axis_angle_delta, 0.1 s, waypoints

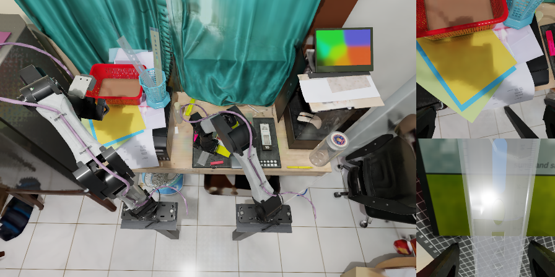R 323 11 25, -1 0 -100, -36 -93 0, 56. L 286 390 433, 53 -10 -84, -18 -98 1, 89. Camera -154 3 1081, 46 0 -89, 2 -100 1

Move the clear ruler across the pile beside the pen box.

right position: -0.1 -0.1 -0.1; rotation: 0.41 -0.20 0.89 0.6; gripper: 3.6
left position: 0.0 0.1 -0.1; rotation: 0.59 0.59 -0.55 0.1; gripper: 8.9
